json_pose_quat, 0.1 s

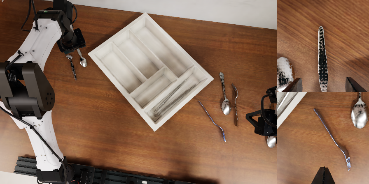R 273 -324 204, 27 32 -91, 11 -95 -29, 0. L 504 331 49, 17 9 -98, 54 -84 1, 43. Camera 152 6 747, 26 4 -96, 15 -99 0
{"right": {"position": [0.273, -0.324, 0.204], "rotation": [0.156, -0.976, -0.035, -0.146], "gripper": 0.000}, "left": {"position": [0.504, 0.331, 0.049], "rotation": [0.021, -0.955, -0.280, -0.095], "gripper": 0.043}}

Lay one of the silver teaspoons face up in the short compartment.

{"left": {"position": [0.500, 0.331, 0.028], "rotation": [0.021, -0.959, -0.272, -0.081]}}
